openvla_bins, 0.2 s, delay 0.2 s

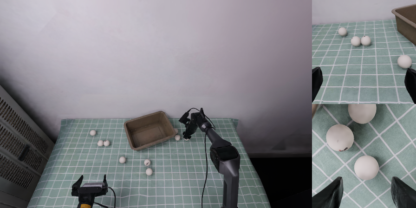R 213 197 1016, -5 57 82, 63 -62 47, 55. L -302 358 744, -9 -45 89, 99 5 13, 100. Camera 950, 2 -68 -73

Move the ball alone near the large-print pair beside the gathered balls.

127 139 143 128 128 128 142 128 128 128 128 128 128 255
